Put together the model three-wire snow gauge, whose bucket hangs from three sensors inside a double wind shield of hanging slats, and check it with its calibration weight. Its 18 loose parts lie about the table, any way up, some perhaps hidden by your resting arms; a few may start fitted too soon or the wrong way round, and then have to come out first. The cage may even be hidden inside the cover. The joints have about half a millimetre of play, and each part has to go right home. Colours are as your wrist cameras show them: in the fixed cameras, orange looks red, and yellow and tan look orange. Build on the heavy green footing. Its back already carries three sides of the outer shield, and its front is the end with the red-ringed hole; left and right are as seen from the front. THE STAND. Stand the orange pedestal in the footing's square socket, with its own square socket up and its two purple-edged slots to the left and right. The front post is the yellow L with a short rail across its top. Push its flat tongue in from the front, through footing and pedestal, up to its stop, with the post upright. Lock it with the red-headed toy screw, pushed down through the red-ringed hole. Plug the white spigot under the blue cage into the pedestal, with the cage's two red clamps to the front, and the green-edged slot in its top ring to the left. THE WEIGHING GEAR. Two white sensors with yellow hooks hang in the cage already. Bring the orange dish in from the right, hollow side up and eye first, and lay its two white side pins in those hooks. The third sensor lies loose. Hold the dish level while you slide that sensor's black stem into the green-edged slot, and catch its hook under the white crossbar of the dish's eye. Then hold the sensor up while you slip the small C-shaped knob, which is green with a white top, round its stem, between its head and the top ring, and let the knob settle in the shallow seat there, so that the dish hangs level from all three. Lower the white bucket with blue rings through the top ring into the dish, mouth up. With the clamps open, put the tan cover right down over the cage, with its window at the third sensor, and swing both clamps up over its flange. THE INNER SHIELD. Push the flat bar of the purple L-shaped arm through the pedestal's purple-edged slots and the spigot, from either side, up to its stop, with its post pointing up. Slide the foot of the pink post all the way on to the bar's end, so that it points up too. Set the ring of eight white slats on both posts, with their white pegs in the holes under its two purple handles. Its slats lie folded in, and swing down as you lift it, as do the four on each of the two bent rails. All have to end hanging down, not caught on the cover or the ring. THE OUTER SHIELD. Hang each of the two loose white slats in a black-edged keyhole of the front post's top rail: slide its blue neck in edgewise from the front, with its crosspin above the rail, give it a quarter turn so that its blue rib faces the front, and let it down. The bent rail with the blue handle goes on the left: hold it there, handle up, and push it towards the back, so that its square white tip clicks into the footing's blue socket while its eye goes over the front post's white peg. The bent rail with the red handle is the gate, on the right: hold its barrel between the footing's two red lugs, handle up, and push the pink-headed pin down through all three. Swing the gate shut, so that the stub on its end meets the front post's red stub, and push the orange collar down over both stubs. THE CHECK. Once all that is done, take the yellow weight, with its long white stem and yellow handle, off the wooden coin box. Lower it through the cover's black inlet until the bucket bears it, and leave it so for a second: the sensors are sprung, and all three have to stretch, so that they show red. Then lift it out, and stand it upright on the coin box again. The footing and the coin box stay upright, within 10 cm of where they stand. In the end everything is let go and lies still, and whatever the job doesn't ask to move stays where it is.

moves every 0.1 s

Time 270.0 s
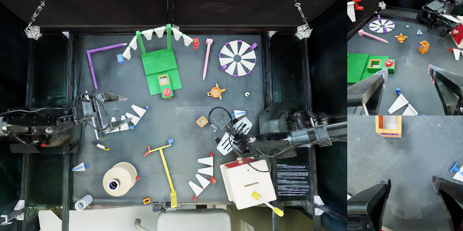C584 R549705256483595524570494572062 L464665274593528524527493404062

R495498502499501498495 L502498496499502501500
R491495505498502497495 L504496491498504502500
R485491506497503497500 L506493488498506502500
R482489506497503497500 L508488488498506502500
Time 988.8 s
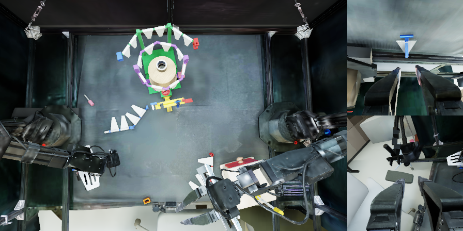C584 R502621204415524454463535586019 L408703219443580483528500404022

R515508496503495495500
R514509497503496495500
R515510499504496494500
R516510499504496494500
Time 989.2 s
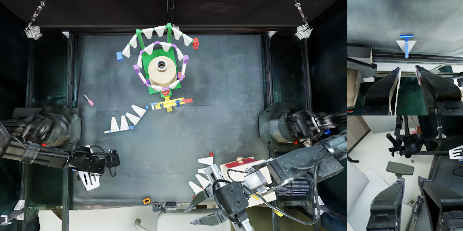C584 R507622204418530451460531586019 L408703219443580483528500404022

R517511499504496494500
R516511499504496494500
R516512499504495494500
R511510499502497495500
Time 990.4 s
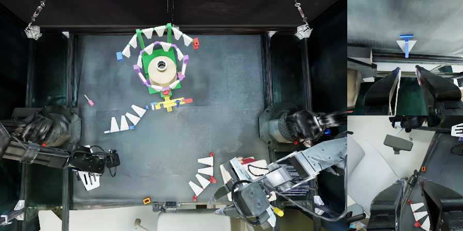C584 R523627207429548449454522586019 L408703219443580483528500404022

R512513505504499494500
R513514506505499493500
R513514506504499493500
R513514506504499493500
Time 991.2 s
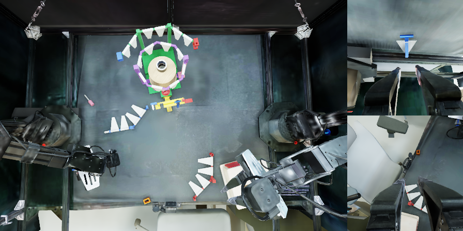C584 R531631212434560454454516587019 L408703219443580483528500404022

R510513505503500494500
R512513506504500493500
R512514506504500493500
R512514507504501493500
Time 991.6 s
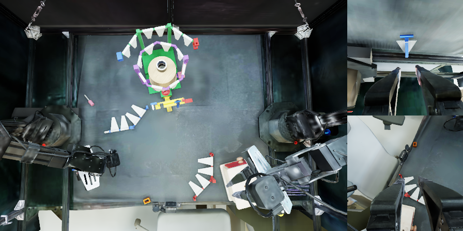C584 R535633215436564457454513588019 L408703219443580483528500404022

R512514508504501493500
R513513507504501493500
R510512505503500494500
R510513505503500494500
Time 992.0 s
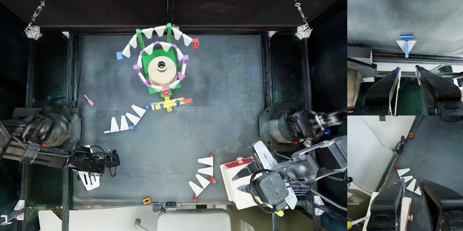C584 R539635219439570462456510589019 L408703219443580483528500404022

R510513507503501494500
R510513509504502493500
R511514509504502493500
R511514509504502493500
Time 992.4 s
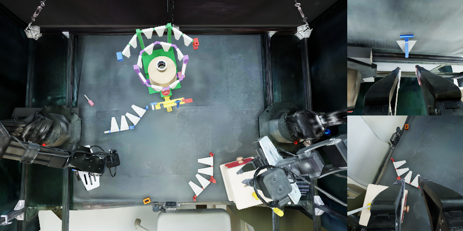C584 R543637223441573466457507590019 L408703219443580483528500404022

R511513509504502494500
R511513509504502493500
R510512507504501493500
R509512507503502494500
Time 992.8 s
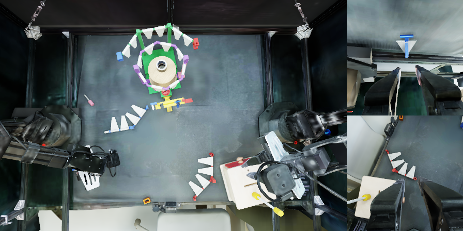C584 R547638227444578472459503591019 L408703219443580483528500404022

R508511506502502494500
R507511506502502494500
R506511505502502495500
R506511505502502495500
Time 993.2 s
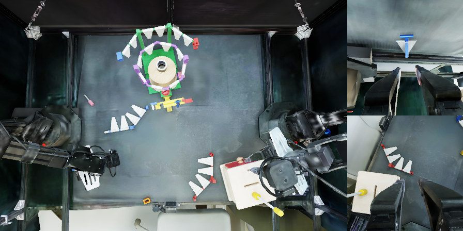C584 R549639231445580476462501592019 L408703219443580483528500404022

R506511503502501495500
R505511502502501495500
R504510502501501495500
R504510501501501495500
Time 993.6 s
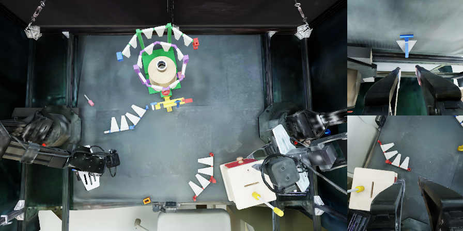C584 R551640233446581479463499593019 L408703219443580483528500404022

R503510501501501495500
R503510500501501495500
R503510500501501495500
R503509500501501496500
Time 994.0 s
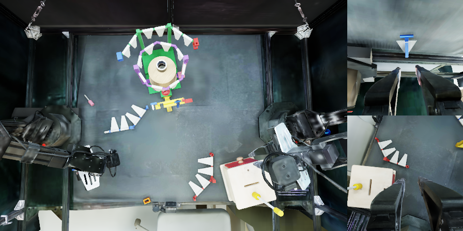C584 R552640234447582481464498593019 L408703219443580483528500404022

R503510499501501495500
R503509498500500495500
R502509499501500496500
R502509499501500496500
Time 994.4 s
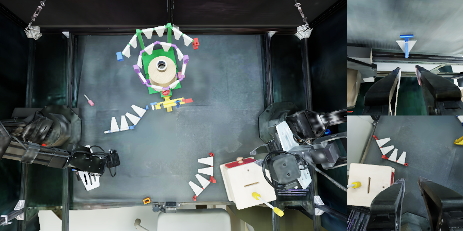C584 R553641235447583483465497594019 L408703219443580483528500404022

R503509499501500496500
R503510499501500495500
R503510499501500495500
R501509498500500496500
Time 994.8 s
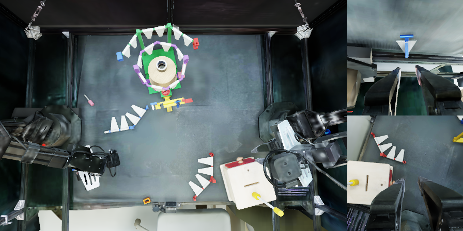C584 R555641237448584484465496594019 L408703219443580483528500404022

R500509497500500496500
R500509497500500496500
R499508497500500497500
R499508496499500497500
R499507497500500497500
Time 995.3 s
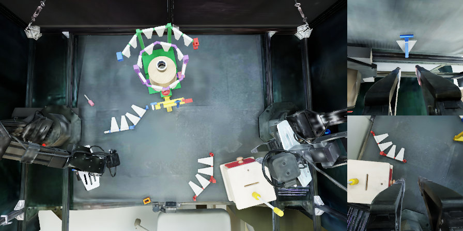C584 R555642236449585485465496594019 L408703219443580483528500404022

R499505497
R500503498
hold
hold
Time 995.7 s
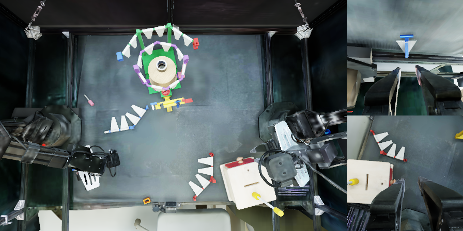C584 R554643236450586485466497594019 L408703219443580483528500404022

hold
hold
hold
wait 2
L493508499
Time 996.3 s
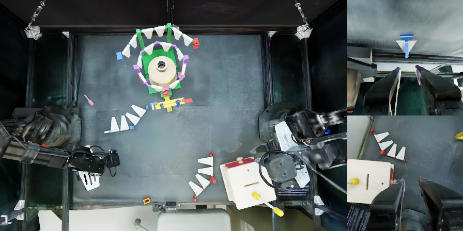C584 R555643236451586485466497594019 L408703219443580483528500404022

L488514497
L486517497
L489514498
L491512499
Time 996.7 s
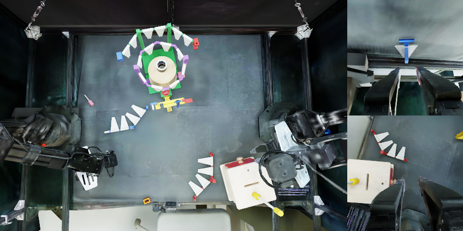C584 R555643236451586485466497594019 L405708218444581483528499404022

L492510499
L492510499
L493507500
L494507500
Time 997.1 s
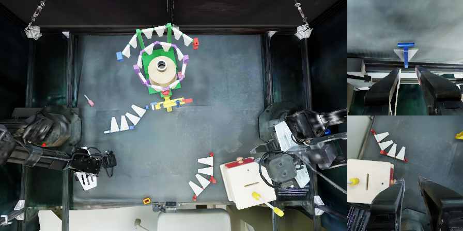C584 R555643236451586485466497594019 L403710217444581483529499404022

L493507500
L493508500
L493507500
L494505501
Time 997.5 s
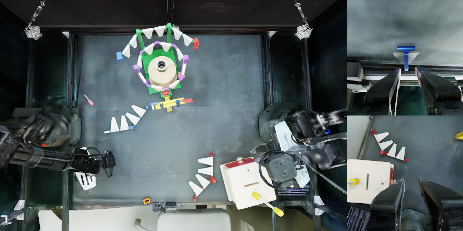C584 R555643236451586485466497594019 L402712216444581483529499404022

L496503501
L497502501
L497502501
L497502501
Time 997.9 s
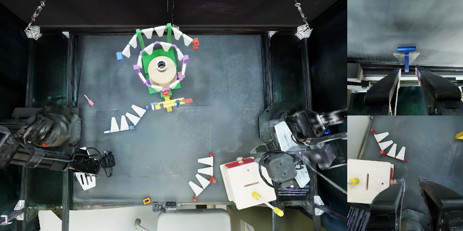C584 R555643236451586485466497594019 L401713216444581483528499404022

L498501501
hold
hold
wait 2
L500500500500500500478
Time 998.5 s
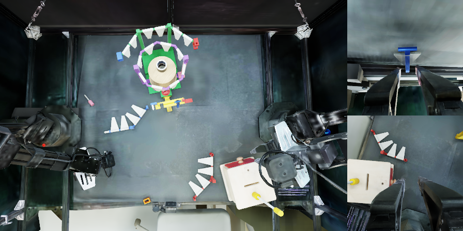C584 R555643236451586485466497594019 L401713216443581483528499404016

L500500500500500500478
L500500500500500500491
hold
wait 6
L500486500
